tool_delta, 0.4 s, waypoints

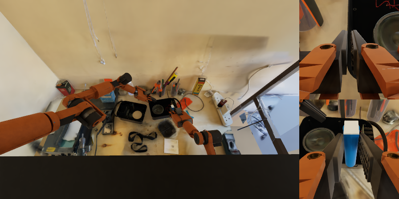R 149 730 408, -15 62 77, 97 -4 23, 18. L 33 816 534, 66 74 13, 20 -1 -98, 4. Base. Camera 871, 0 83 55, 100 0 0

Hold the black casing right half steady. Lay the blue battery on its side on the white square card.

R488494485502480492486 L497497499500500500496 B500500500
